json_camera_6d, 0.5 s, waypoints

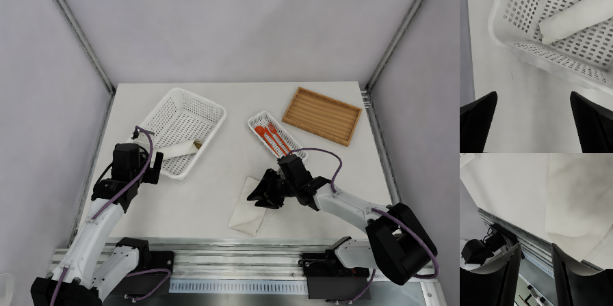R 83 152 937, -64 15 75, 68 57 47, 35. L -293 44 918, -11 -35 93, 96 21 19, 85. Camera 983, -3 -48 -87
{"right": {"position": [0.083, 0.152, 0.937], "rotation": [0.358, -0.812, 0.461, 0.679, 0.566, 0.467], "gripper": 0.035}, "left": {"position": [-0.293, 0.044, 0.918], "rotation": [0.261, -0.914, -0.310, 0.959, 0.208, 0.194], "gripper": 0.085}}

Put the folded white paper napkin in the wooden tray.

{"right": {"position": [0.113, 0.178, 0.959], "rotation": [0.382, -0.799, 0.464, 0.911, 0.410, -0.045], "gripper": 0.036}, "left": {"position": [-0.293, 0.044, 0.918], "rotation": [0.261, -0.914, -0.310, 0.959, 0.208, 0.194], "gripper": 0.085}}
